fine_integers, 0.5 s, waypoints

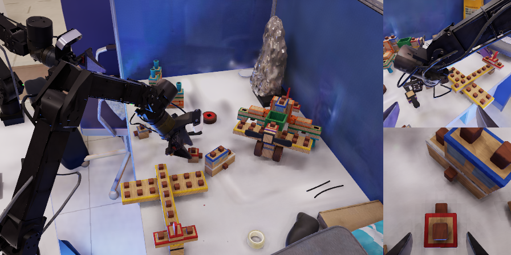R 463 -110 38, 55 -26 -79, -44 -90 -1, 53. L 251 35 252, 65 -74 -19, -75 -66 0, 77. Camera 161 -819 740, 31 71 -63, 92 -40 0
46258,-11013,3843,27768,-6425,9450,5306,25098,3498,25170,18980,-8663,15688,7658

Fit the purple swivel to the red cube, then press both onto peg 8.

47182,-11481,1956,27746,-6255,9381,5310,25104,3483,25182,18974,-8653,15704,7732
